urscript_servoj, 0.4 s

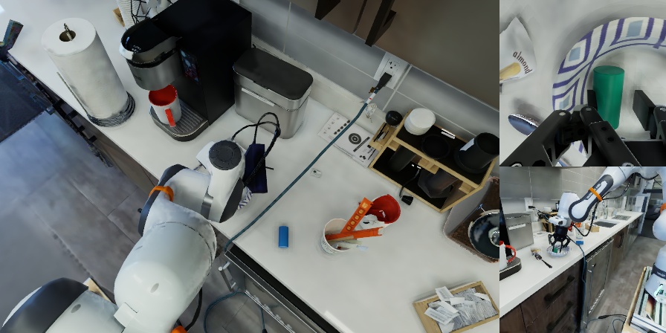R joints -39 24 50 -126 -21 153 -110, 586 144 26, 16 18 -97, -70 -67 -24, 42. Camera 323 -171 944, 34 30 -89, 67 -75 0
servoj([-0.6840, 0.4216, 0.8783, -2.1986, -0.3679, 2.6622, -1.9254])
rq_move(134)

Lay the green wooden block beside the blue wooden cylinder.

servoj([-0.6306, 0.4311, 0.8276, -2.1926, -0.4127, 2.6986, -1.8682])
rq_move(132)
